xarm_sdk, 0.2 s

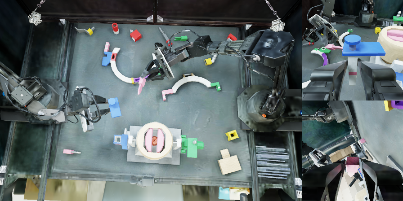R 82 33 138, -48 85 -22, -29 -39 -87, 22. L -56 140 218, 27 -87 -41, -96 -29 -3, 16. Camera -254 -10 1008, 27 1 -96, 4 -100 0
right.set_servo_cartesian([81.6, 32.9, 137.9, -104.0, 25.7, 23.1])
right.set_gripper_position(314)
left.set_servo_cartesian([-56.1, 140.1, 218.5, -176.0, -65.5, -76.9])
left.set_gripper_position(226)

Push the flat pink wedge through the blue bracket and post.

right.set_servo_cartesian([19.0, 76.6, 136.6, -95.5, 14.2, 28.6])
right.set_gripper_position(0)
left.set_servo_cartesian([-128.0, 122.8, 228.1, -177.2, -72.4, -88.0])
left.set_gripper_position(0)
